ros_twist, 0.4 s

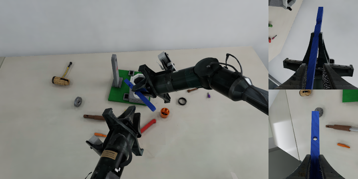R 323 0 236, 22 80 -57, -18 -54 -82, 11. L 223 18 264, 91 -36 -23, 38 46 80, 23. Camera -2 27 714, 56 -3 -83, -5 -100 0

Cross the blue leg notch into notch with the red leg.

right_twist: {linear: {x: 0.021, y: -0.025, z: -0.026}, angular: {x: -0.21, y: -0.33, z: 0.31}}
right_gripper: {position: 0.000}
left_twist: {linear: {x: 0.102, y: 0.011, z: -0.037}, angular: {x: -0.03, y: 0.32, z: -0.05}}
left_gripper: {position: 0.024}
